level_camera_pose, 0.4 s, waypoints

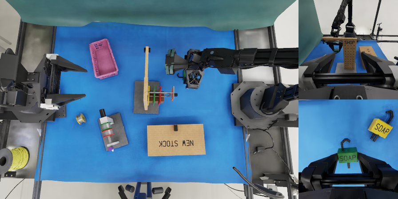R 167 727 247, -9 99 7, 7 -6 100, 44. L -190 480 140, 100 6 0, 0 -1 -100, 65. Camera 771, 1 98 19, 100 -1 0
R542682312491599507507494600044 L452620285600506500500499400065

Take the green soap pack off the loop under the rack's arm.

R545682312498600503507497600033
